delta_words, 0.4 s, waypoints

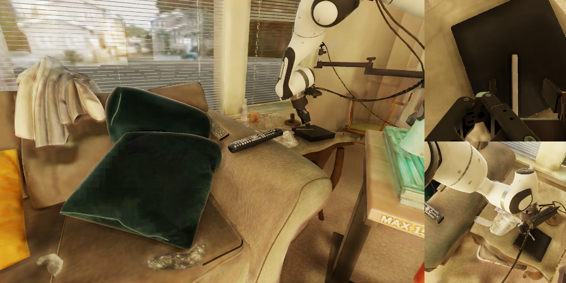R 521 397 1090, 43 90 -1, -4 0 -100, 58. Camera 462, 0 42 91, 100 0 0

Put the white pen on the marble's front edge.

R down 33 away 1 cw 1 close 18
